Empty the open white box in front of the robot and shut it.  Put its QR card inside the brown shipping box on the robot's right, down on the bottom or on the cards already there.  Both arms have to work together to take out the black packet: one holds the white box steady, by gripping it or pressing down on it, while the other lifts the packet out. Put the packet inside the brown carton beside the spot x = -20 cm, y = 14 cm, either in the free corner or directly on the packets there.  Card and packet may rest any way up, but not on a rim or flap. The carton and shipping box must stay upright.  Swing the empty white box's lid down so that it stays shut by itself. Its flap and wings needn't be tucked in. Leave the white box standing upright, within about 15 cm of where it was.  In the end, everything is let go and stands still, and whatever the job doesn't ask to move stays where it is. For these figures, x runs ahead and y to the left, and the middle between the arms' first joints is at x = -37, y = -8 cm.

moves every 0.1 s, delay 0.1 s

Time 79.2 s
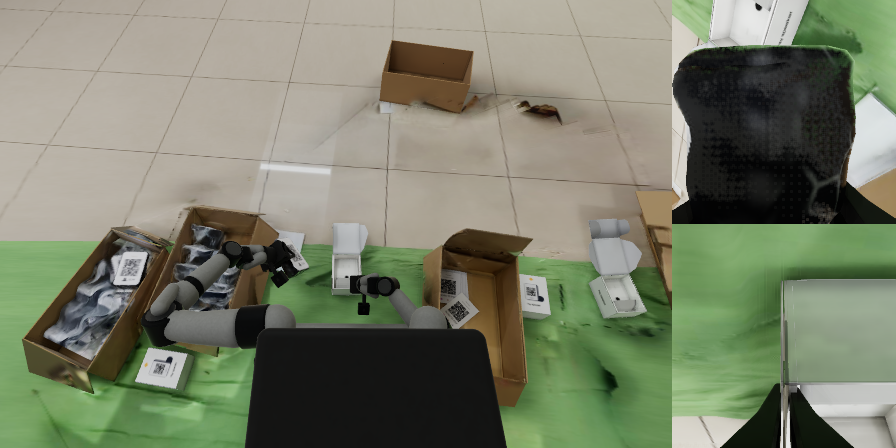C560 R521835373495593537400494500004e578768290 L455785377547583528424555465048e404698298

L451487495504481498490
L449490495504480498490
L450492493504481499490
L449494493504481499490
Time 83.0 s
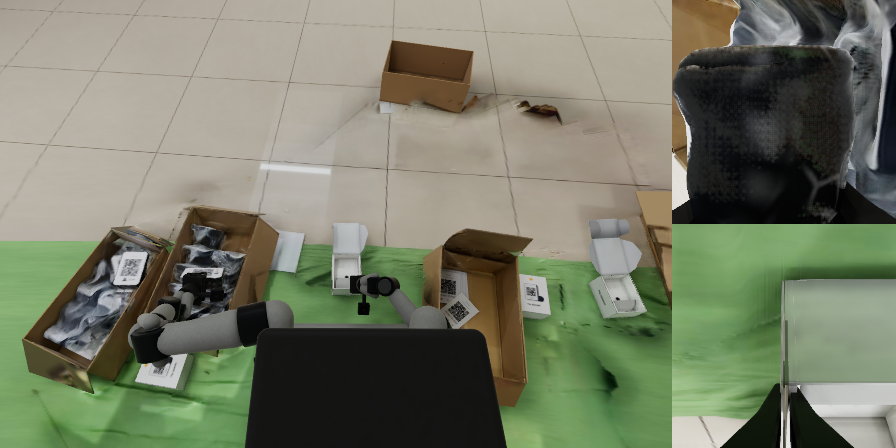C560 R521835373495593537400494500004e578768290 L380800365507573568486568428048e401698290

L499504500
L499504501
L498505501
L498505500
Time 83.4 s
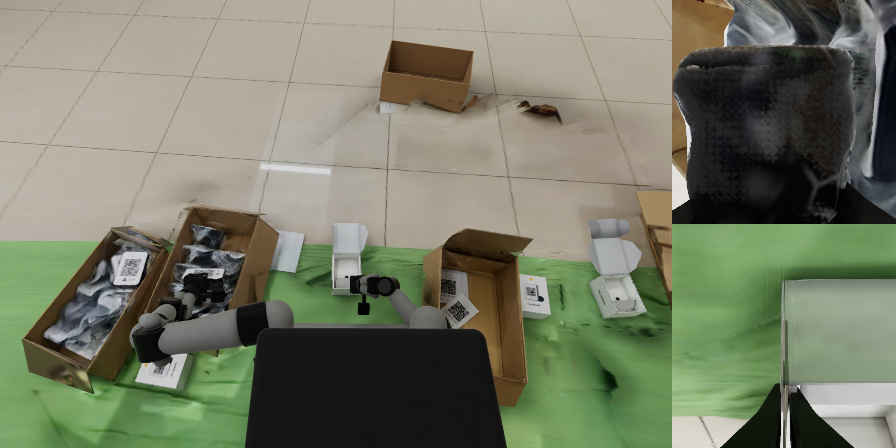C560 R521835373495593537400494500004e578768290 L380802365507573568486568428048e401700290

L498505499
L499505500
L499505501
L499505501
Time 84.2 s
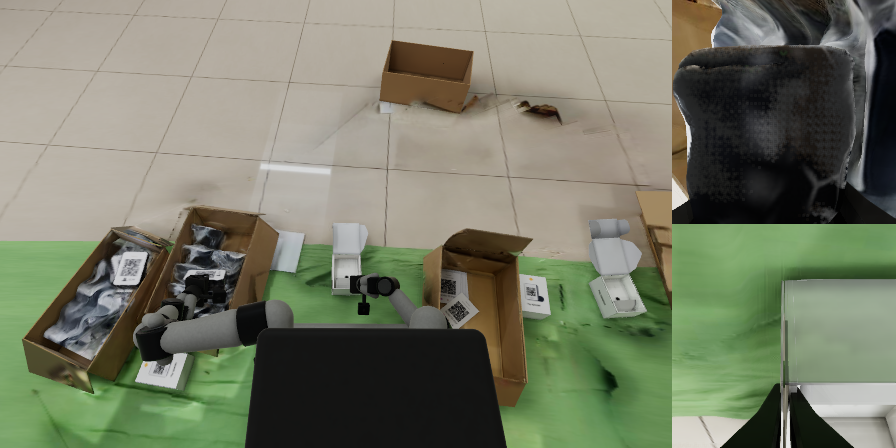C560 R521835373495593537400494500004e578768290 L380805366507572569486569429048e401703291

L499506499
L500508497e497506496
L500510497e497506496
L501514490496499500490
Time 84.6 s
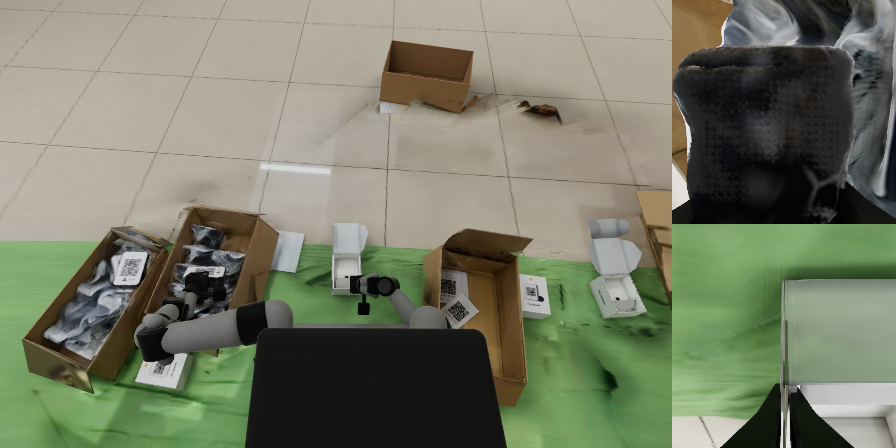C560 R521835373495593537400494500004e578768290 L380805369507570571486571431048e400705291

L500500500500500500490
L500500500
L500502498
L500502498
L500503496499500500530
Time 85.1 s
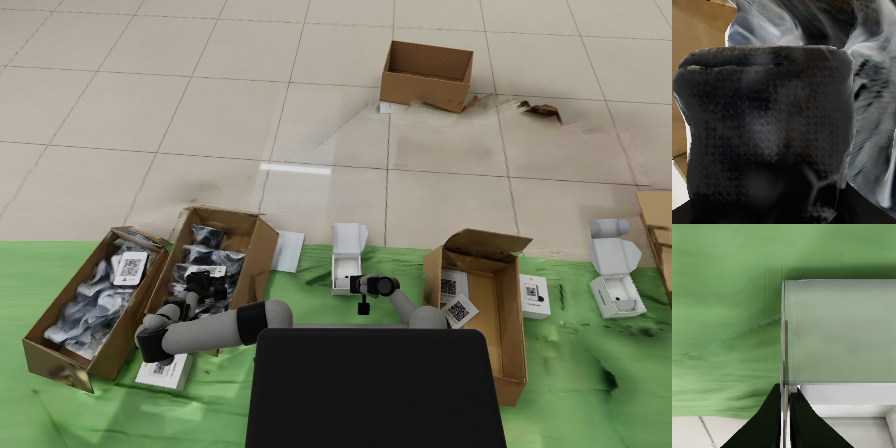C560 R521835373495593537400494500004e578768290 L380806369507570572486572432048e400705291

L500503496499500500530
L500504495499500500526
L499504494499500500507
L500499486
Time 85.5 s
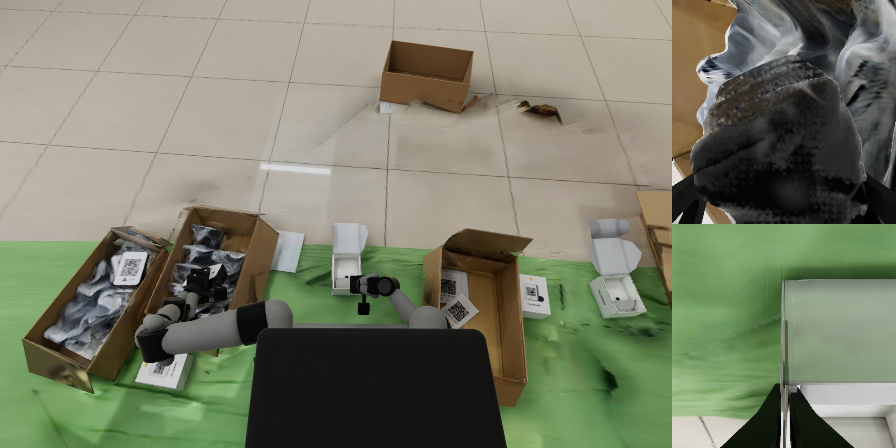C560 R521835373495593537400494500004e578768290 L380806369507569572486572432076e400705291

L502493478
L503489474497500501500
L502486479497500503500
R504500503500496499496 L505476488494503507500
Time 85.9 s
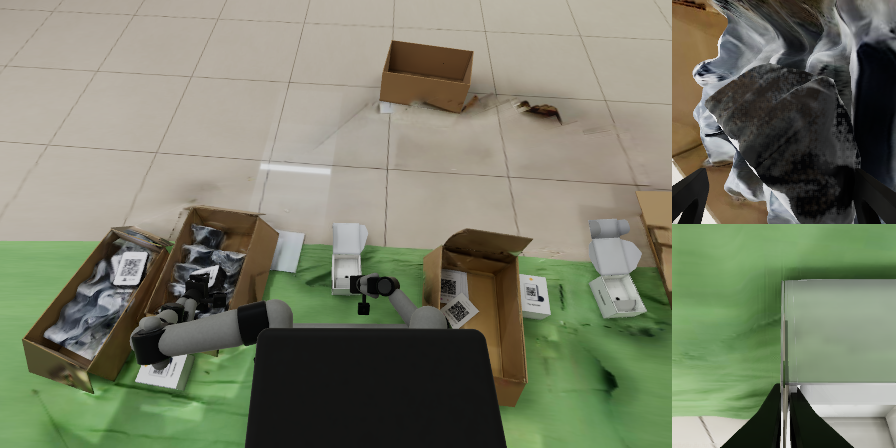C560 R521835373495593537400494500004e578768290 L381803362508571570485571431076e400699289

R507500506501492499496 L509470493490506511500
R508499510501490499496 L510469498488508513500
R511499511501490498496 L509471498487507513500
R512499512501490497496 L513477498488508513500
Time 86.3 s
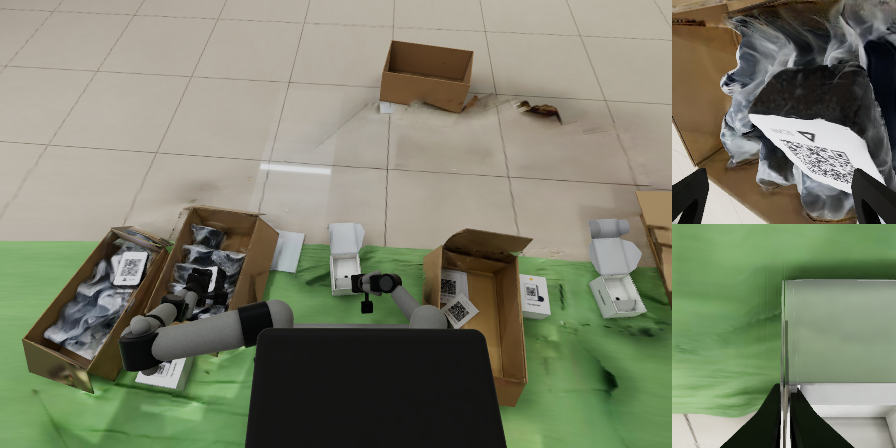C560 R522835374490593536401493490005e580766293 L386791361504579561468559426076e402686284

R512499511501489497496 L516480500490510513500
R511499510501489498496 L518486501491512512500
R512499511501490498496 L520488502493513511500
R512499511501490497496e512477521 L523493502494514510500
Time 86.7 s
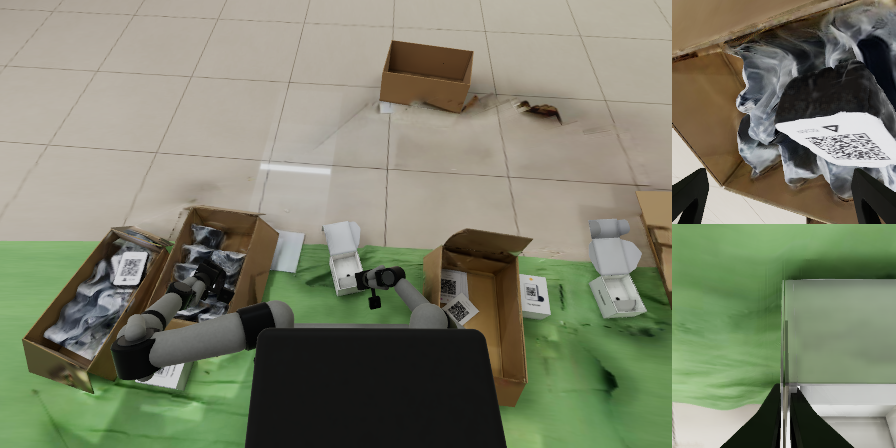C560 R525835378486593535403494476005e583761299 L394784362498586552447543427076e405678280

R512499511501490497496e512474523 L525497502494515510500
R515499512501491497496 L527500502495516509500
R516499513502491497496 L528502503496516508500
R513499511501490498496 L528504502496516508500
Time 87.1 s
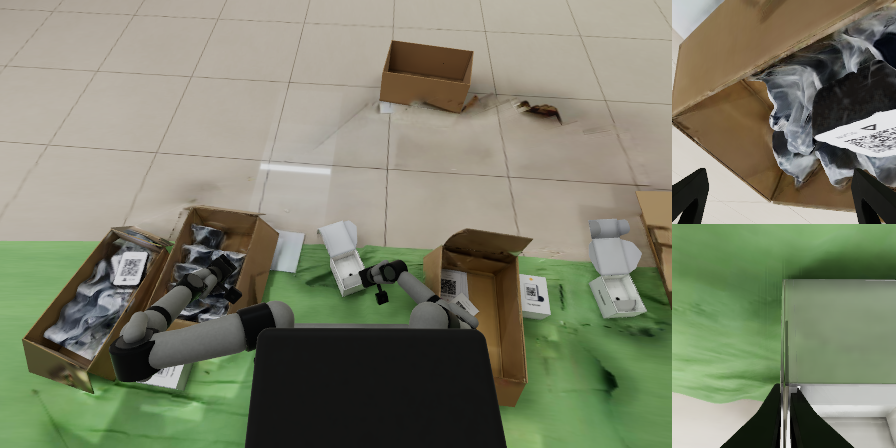C560 R528835381483593533407496462005e586754307 L403781364497588548427531439076e405677279

R513500511501490498496e505474521 L531504504496516508500
R513499512501491497496e504471523 L533505505497517508500
R516498513501491497496 L533505506497517508500
R515498513502491498496 L534507507498517507500
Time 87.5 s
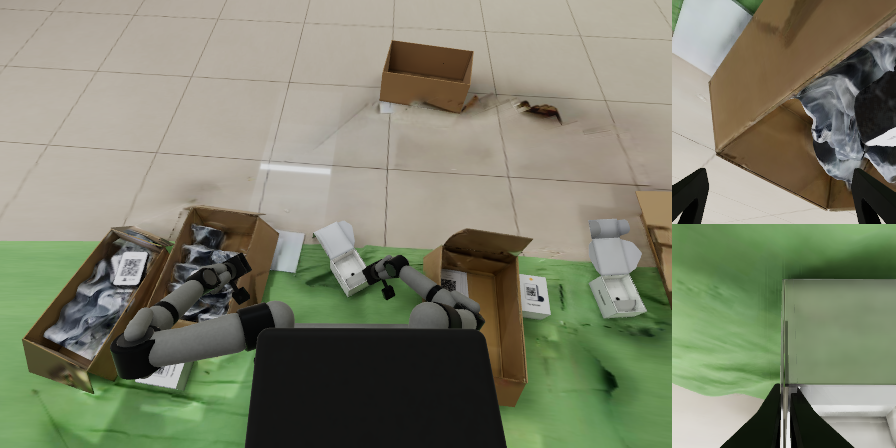C560 R531835384479593531414497449005e587746314 L415781367498588547411520458076e404679281

R511499511501490498496 L536508508499517507500
R506499506501494498496e497479516 L538511508500517506500
R507499505 L540512510501517505500
R501499502 L540513513502517505500
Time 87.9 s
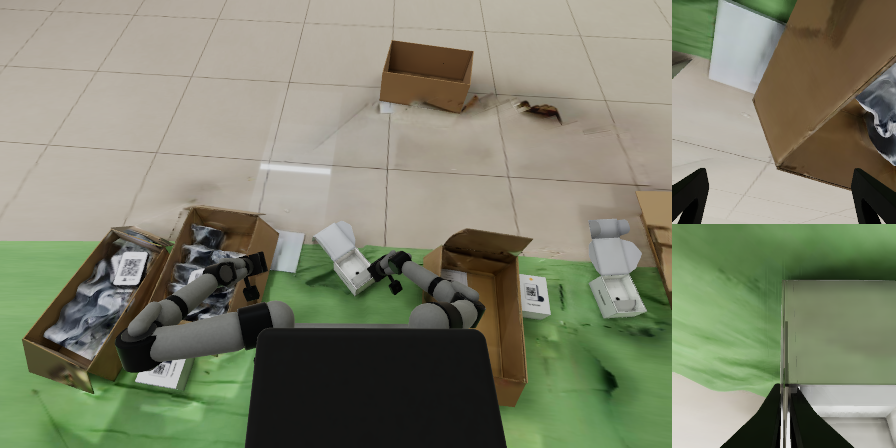C560 R534835387477593529419499441005e586739319 L428783372501587549402511482076e402685285

R501499502 L542514515503517504500
R501499502e498486509 L544516517505517503460
R501499502e497483511 L545518518506517502460
R504499503 L545521518506517501460
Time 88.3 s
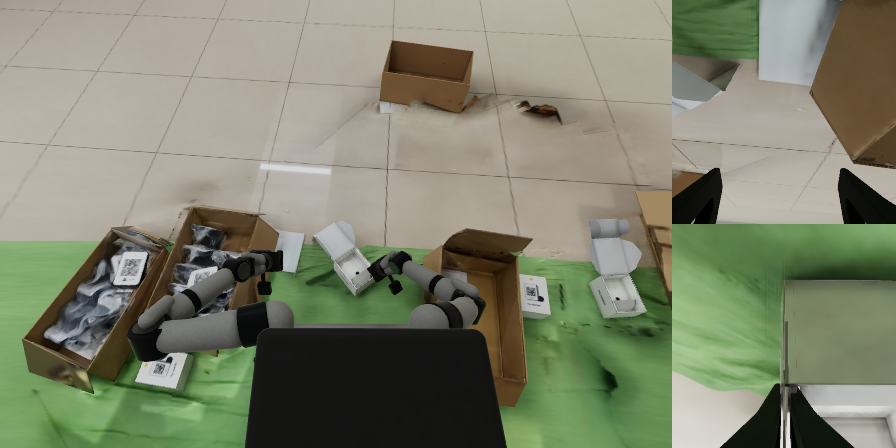C560 R535835387477593530419499441005e586737320 L445787380509583555400506508052e401697292

R502499502 L543523520506516501460
L543529520507515500475
Re495485510 L543533520508513499493
Re494482511 L536539516506510498500
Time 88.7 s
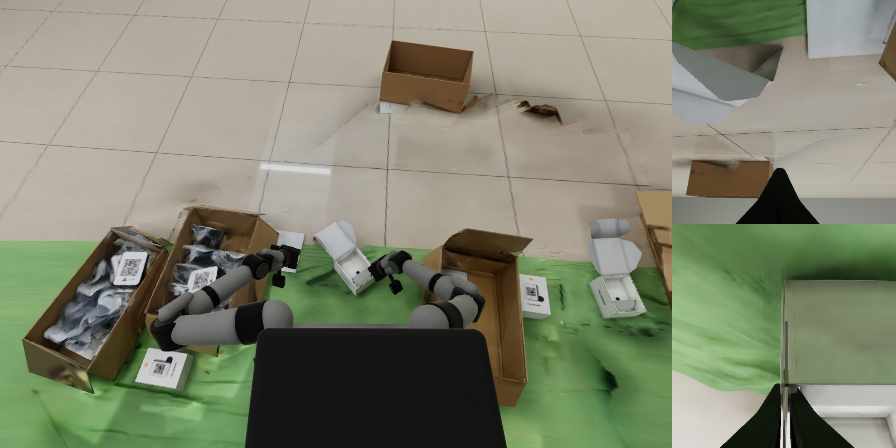C560 R535835387478593530419500441005e585735321 L461795389520576561405501530000e403715300

R503499501 L532540515506508497500
L525541515507505497500e521548508
L524542514507503496500
Re494487508 L522544512506502495500
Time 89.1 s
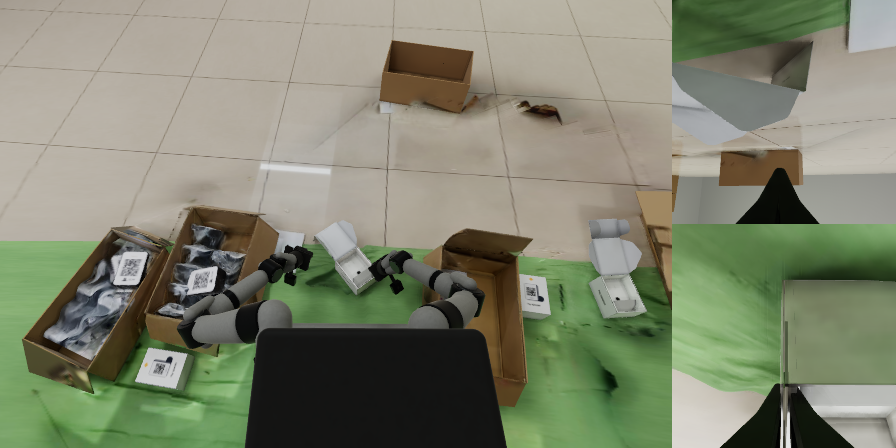C560 R536835387479593530419500441005e584732323 L470811397528569566409499540000e411733305

Re493486509 L522545511506502495500
L519536510505501496500e526512522
L517526508504502498500
L513510513505501498500
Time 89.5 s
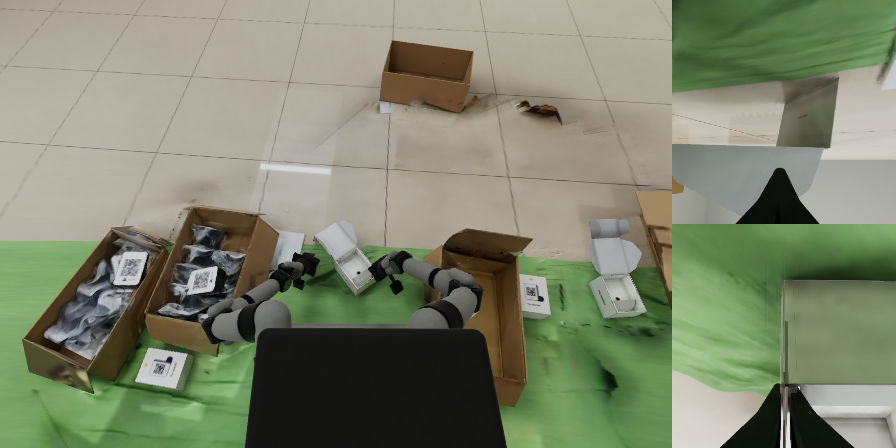C560 R536835387478593530419500441005e583729325 L476829400533563570409500542000e421744310

L510509510504501498500
L510510502
Re495492505 L508508499
Re495493505 L507504499e506497507
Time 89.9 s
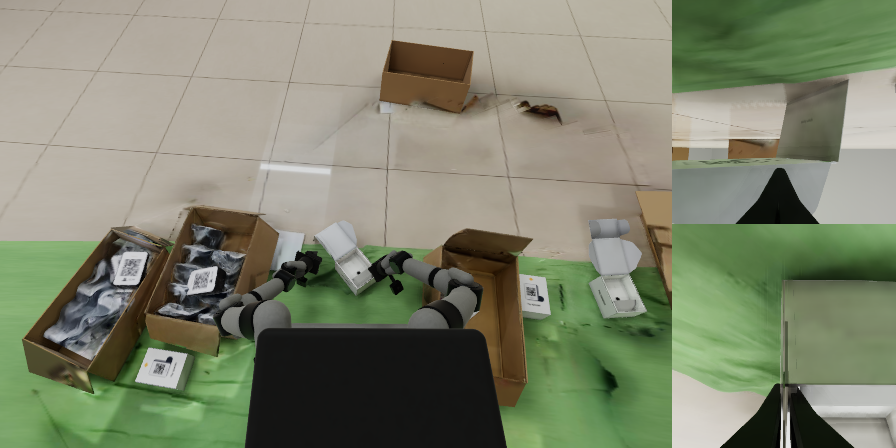C560 R536835387478593530419500441005e583729325 L478832404534560572410500543000e426746315

L504502499e504496506
L502499500
L502499500
L502500499
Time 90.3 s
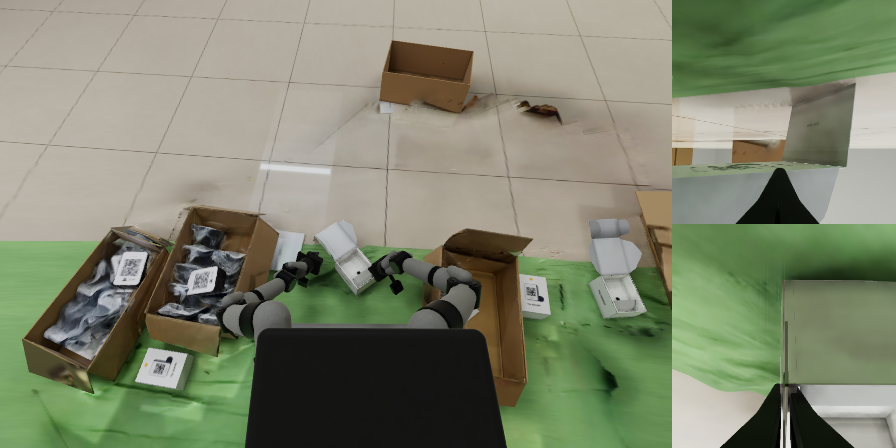C560 R536835387479593530419500441005e582727326 L479833404535560572410500544000e427745316

L502500499
hold
L502501499
hold
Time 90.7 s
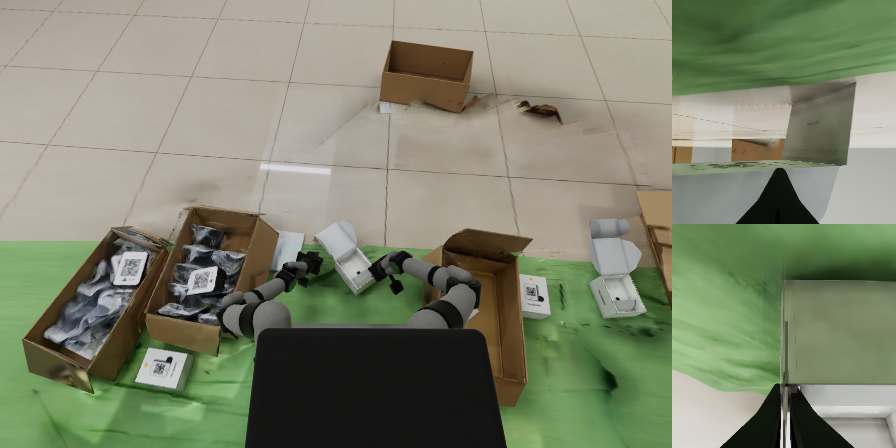C560 R536835387479593530419500441005e582727326 L480833404535560572410500544000e427745316

hold
hold
hold
hold
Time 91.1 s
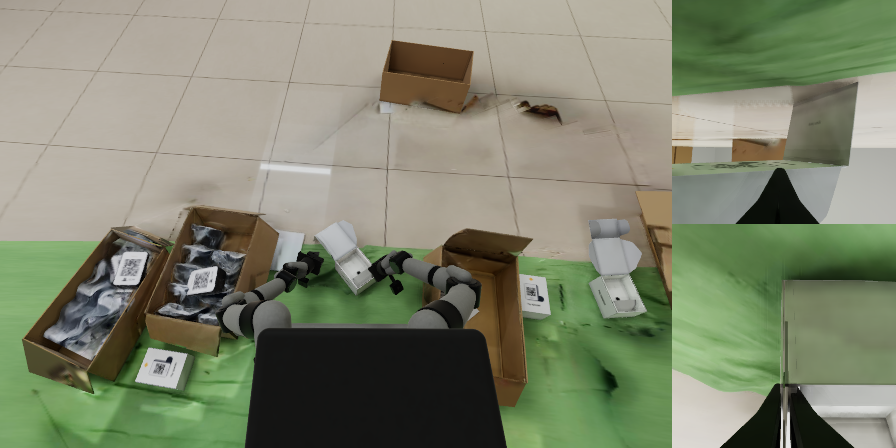C560 R536835387479593530419500441005e582727326 L480833404535559572410500544000e429745316

L507509506501500499500
L515519512
L522518512
L525510511
L521499513
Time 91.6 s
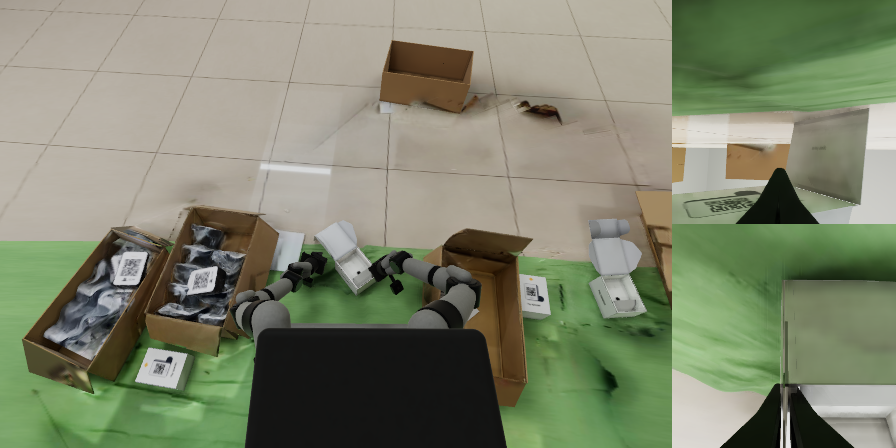C560 R536835387479593530419500441005e582727326 L484840407534559573409501542000e437749320

L515495512
Re496496503 L507488508e505487511
R498501499e496496503 L502482506e497480511
R497500500 L498473509
